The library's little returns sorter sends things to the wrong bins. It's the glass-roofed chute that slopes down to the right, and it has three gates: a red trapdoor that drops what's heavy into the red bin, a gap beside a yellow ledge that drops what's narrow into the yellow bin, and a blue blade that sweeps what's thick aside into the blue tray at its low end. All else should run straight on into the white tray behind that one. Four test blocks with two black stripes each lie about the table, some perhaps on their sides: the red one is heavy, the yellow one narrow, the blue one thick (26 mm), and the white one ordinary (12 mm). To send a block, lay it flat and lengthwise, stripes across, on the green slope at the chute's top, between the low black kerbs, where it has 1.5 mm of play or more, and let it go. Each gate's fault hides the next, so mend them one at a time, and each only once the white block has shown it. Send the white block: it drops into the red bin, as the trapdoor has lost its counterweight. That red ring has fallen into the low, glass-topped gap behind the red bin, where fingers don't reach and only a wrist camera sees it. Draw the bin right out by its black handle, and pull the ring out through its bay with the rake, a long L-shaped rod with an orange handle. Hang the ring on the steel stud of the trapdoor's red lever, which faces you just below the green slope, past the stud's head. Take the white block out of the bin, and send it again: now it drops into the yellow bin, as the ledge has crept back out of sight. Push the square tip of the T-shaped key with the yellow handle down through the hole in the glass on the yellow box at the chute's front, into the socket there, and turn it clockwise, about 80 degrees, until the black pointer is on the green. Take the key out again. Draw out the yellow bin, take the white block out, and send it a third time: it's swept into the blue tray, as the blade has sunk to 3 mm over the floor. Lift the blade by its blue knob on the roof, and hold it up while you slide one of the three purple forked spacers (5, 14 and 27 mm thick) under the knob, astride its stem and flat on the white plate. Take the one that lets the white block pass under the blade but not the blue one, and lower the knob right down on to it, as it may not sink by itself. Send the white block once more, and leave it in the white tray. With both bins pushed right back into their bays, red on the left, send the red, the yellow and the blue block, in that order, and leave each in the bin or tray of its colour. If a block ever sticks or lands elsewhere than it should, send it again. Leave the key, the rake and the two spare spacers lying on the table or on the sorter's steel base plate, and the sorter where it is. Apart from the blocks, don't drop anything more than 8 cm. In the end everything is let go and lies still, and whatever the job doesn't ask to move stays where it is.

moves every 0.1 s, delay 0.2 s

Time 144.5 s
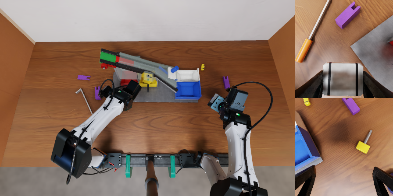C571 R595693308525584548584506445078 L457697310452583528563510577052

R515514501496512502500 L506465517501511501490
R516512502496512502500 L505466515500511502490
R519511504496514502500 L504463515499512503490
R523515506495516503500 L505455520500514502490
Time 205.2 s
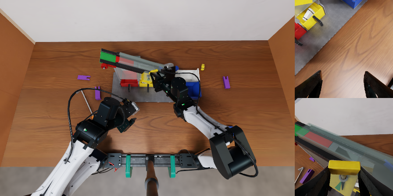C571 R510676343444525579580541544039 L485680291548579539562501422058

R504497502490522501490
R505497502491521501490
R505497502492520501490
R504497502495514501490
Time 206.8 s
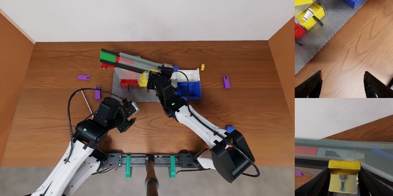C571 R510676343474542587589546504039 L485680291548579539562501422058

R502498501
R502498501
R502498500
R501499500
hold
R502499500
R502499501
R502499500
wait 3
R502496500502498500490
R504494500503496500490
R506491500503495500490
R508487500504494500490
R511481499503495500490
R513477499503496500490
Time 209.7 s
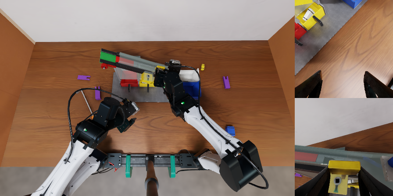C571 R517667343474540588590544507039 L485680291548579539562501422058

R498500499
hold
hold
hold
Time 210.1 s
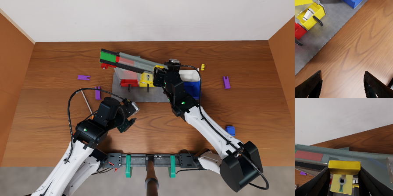C571 R516666343470539587588546510039 L485680291548579539562501422058

hold
R514507496495499497490
R527513492491498495490
R528513491491497495490
R527515489490494495490
R528522485487492494490
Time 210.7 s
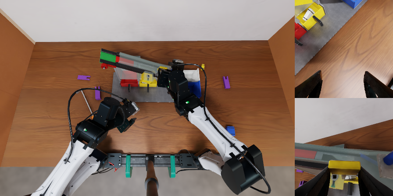C571 R522668342472544585590544507039 L485680291548579539562501422058

R531526484485492494490
R518518488490492496490
R517517488490492496490
R522519486488491495490
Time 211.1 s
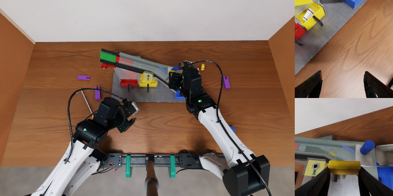C571 R534672338473557578592540503039 L485680291548579539562501422058

R531519486487492494490
R519509492493492496490
R517509492493491496490
R522513489490491496490
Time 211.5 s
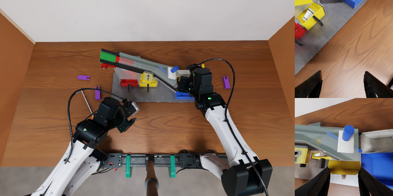C571 R544679334473568568593536500039 L485680291548579539562501422058

R530518487488492495490
R520515492491492496490
R519519493490491496490
R523522491487491495490
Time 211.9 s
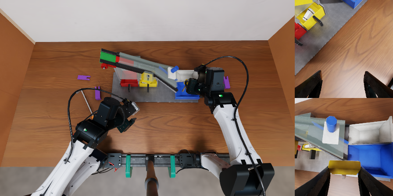C571 R555681330474576559595532501039 L485680291548579539562501422058

R531526489485491494490
R521520493489492496490
R521520493490491496490
R525521490488491496490
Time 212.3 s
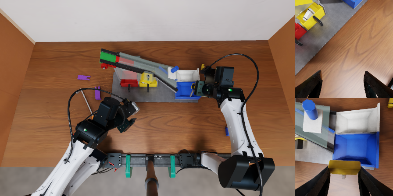C571 R564685326476585548596527501039 L485680291548579539562501422058

R533525488485492495490
R522521491489492496490
R523521491489492496490
R528522488487492495490
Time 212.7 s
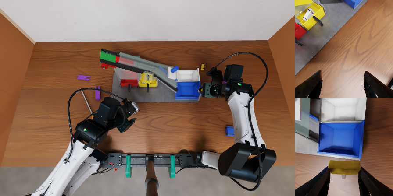C571 R574689323478591536597523503039 L485680291548579539562501422058

R537526487484493494490
R527523490487493495490
R527522489487493494490
R530523486485493494490
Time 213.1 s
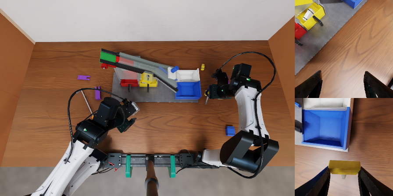C571 R584693320480595525598519505039 L485680291548579539562501422058

R538526484483493493490
R528524487486494495490
R528523486486493495490
R531523484484493495490
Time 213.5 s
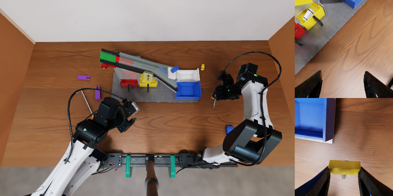C571 R594697318485598513599514507039 L485680291548579539562501422058

R539526482482493494490
R528524484485494495490
R528523483485494495490
R531522482483494495490
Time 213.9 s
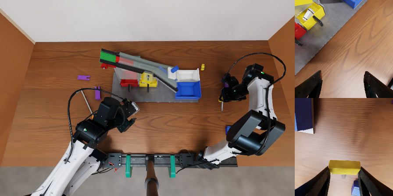C571 R604702315490599501599510509039 L485680291548579539562501422058

R538526480481494495490
R528524482483494496490
R528523482483494496490
R531522481482493496490
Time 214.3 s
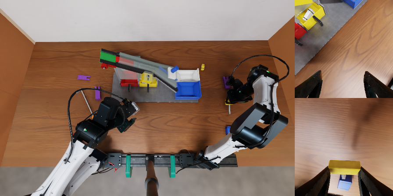C571 R613705312494599492599507512039 L485680291548579539562501422058

R538525479481494495490
R527523480483495496490
R527522480482494496490
R529521480482494496490
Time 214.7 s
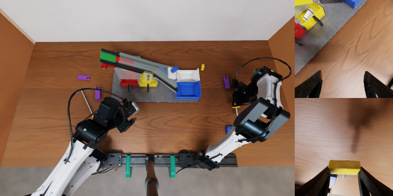C571 R624709309500598480599503515039 L485680291548579539562501422058

R533524479481494496490
R526522479483495497490
R520521482484495498490
R515520484486495499490
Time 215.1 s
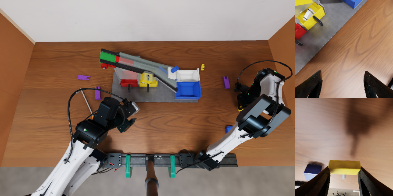C571 R634713306507595469598499518039 L485680291548579539562501422058

R513521485487496499490
R510520485488496500490
R509519487489497500490
R506516489490497501490
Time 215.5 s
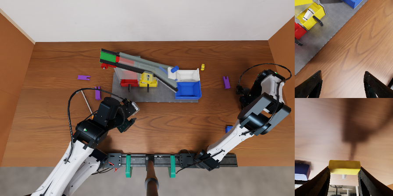C571 R641717303511591460598497521039 L485680291548579539562501422058

R503517490491498501490
R500519490492498502490
R499521490492498502490
R499522490493498502490
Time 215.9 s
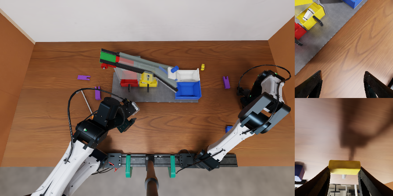C571 R643719302513590458597496522039 L485680291548579539562501422058

R498521489492498503490
R496519487492499503490
R495518487491499503490
R495517487492499503490
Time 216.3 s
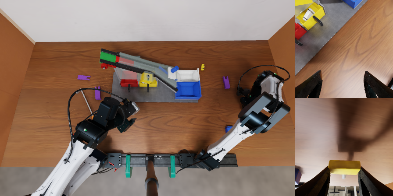C571 R644720303514590459597495523039 L485680291548579539562501422058

R495517487492499503490
R494517487492499503490
R494514488493499503490
R495509491495499502490
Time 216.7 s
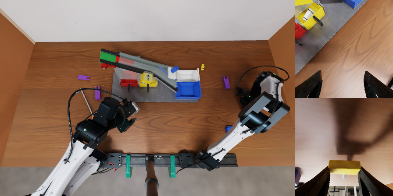C571 R644722302514589457597496523039 L485680291548579539562501422058

R498504495497499501490
R499501498
hold
hold
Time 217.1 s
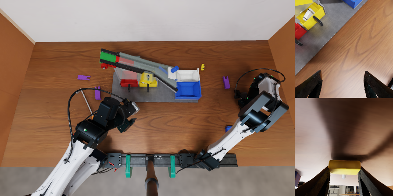C571 R643725300513587453597498523039 L485680291548579539562501422058

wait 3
R499500500500500501520
R499500500500500501520
R499500501500500500517
hold
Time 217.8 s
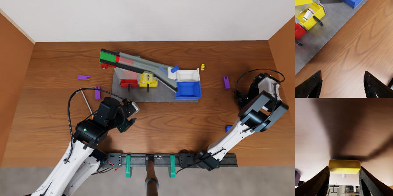C571 R643725299513587452597499524049 L485680291548579539562501422058

hold
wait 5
R500494502 L504506509503495498500
R500488503 L508512518506490497500
R501482505 L509524524506484497493
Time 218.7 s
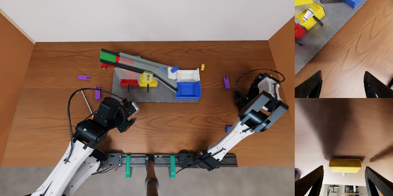C571 R643725299512587452597500524058 L485680291548579539562501422058

R503478509503501498500 L509532525504480497493
R504483510504501498500 L507535527504477497491
R504488510504501497500 L505535527504476497494
R503491509504500497500 L504535528505475497493
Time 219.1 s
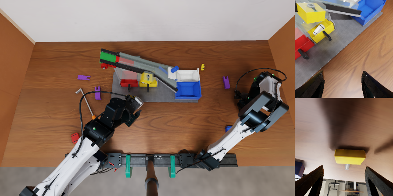C571 R642721298510585449597503524058 L491683301548568555572506431051

R502492508504500498500 L503535529505474497495
R502492507504500498500 L503535528505474498493
R502492507504500498500 L502534528506474498495
R502492507503500498500 L501533528507474497500
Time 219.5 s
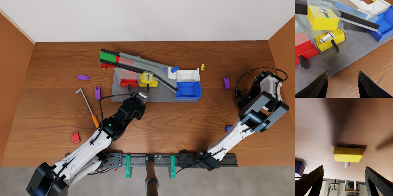C571 R642721299510586449597502524058 L496690311541559570584506446043

R502492507503500498500 L500532527507475497500
R501493505503500498500 L495525516504481499500
R500495503 L496519514504483499500
R500495501 L501510517507484497500
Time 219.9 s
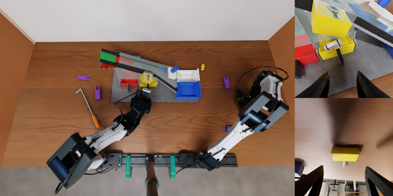C571 R643720300512586451597501524058 L501700323525550583595504469039

R500496501 L505511517506485498500
R500497501 L504507513505488498500
L504502512506490498500
L504501510505491498500
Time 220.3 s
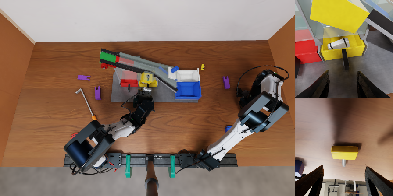C571 R643719300512587452597499524058 L501706328514545588598504483039

L505503508504492499500
L505503507504493498500
L505502507504494498500
L504503506503494499500
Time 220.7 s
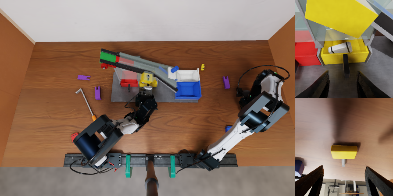C571 R643719300512587452597499524058 L502708332507541591600503491039

L505503505503494499500
L505501503503496499500
L504499501502497499500
L503499500
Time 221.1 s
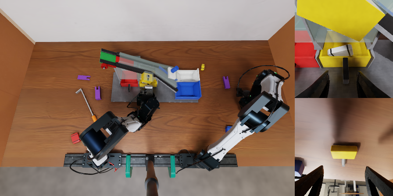C571 R643719300512587452597499524058 L503709334503539592600502496039

L503499500
L503500499
L503500499
L503500499
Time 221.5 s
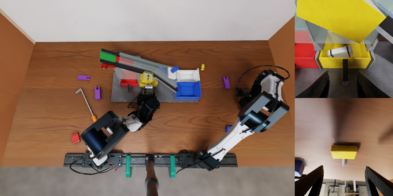C571 R643719301512587452597499524058 L503709335502538592600501497039

L502500499
hold
hold
hold
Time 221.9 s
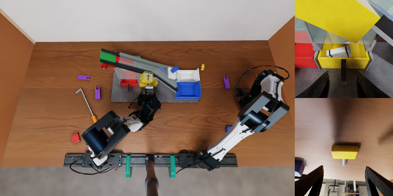C571 R643719300512587452597499524058 L503708334502537593600501498039

hold
L501508504
L501514507
L500514507
L499512507
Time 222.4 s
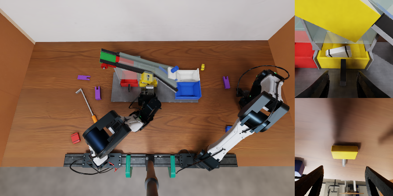C571 R643719300512587452597499524058 L504710335501537593600501498039

L500509508
L500509509
L498509508
L497506507
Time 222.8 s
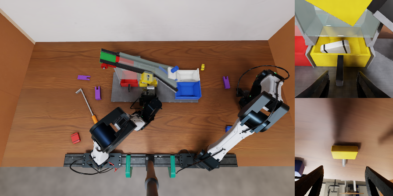C571 R643719300512587452597499524058 L505714336501537593600501498039

L497505507
L498506508
L498508508
L497507507
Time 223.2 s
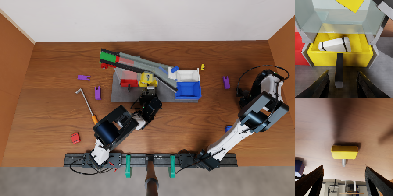C571 R643719300512587452597499524058 L505716337501537593600501499039

L497504505
L498501505
L498500504
L498500504
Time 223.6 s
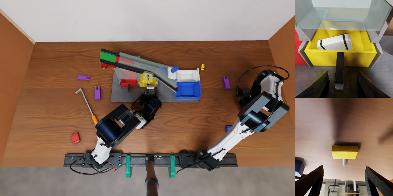C571 R643719300512587452597499524058 L505718338501537593600501499039

L498501503
hold
hold
hold
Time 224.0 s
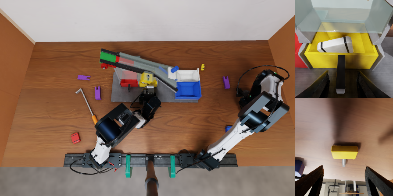C571 R643719300512587452597499524058 L505718339502537593600501498039

hold
hold
L499501500501500500462
L499501499501500500462
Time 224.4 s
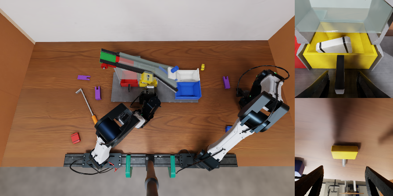C571 R643719300512587452597499524058 L505718339502538593600501497039

L499502499500500501488
L501502498499501501491
L501502498499501501491
L501501498499501500491
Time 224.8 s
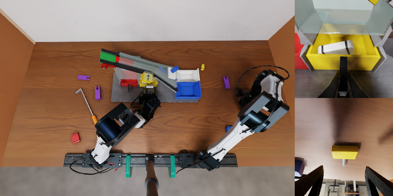C571 R643719300512587452597499524058 L504718340501536593600501499010

L501501498
L501501498
L501501498
L501501498
L501501498
L501501498
L501501498
L501502498
L501501498
L501502498
L501501498
L501502498
L501502498
L501500489
L500499479500500500491
L498499465
L498499454
L498499464
L498498467
L498499469
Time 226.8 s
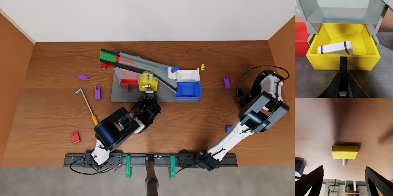C571 R643719300512587452597499524058 L504718331502536593600501498010

L498499467
L498498472
L498498476
L498498479
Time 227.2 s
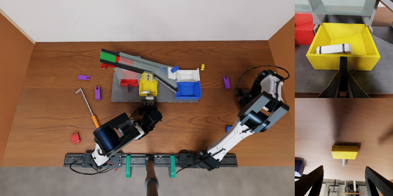C571 R643719300512587452597499524058 L504718323501536593600501498010

L498498481
L498498482
L498498483
L497498484
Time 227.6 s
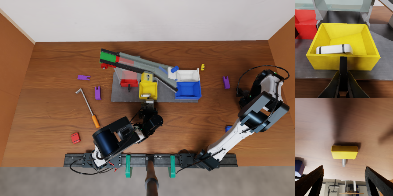C571 R643719300512587452597499524058 L504718319501536593600500498010

L497498484
L496498486
L496498489
L496498492
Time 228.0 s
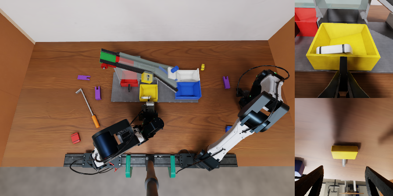C571 R643719300512587452597499524058 L504718315502536593600501498010

L496498493
L496498493
L496498495
L497498498
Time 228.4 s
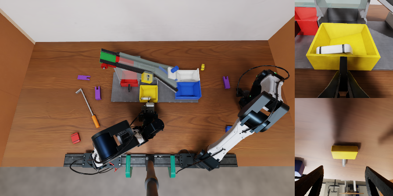C571 R643719300512587452597499524058 L504718314502537593600501498010

L498498500
L498498500
L499498500
L499498501
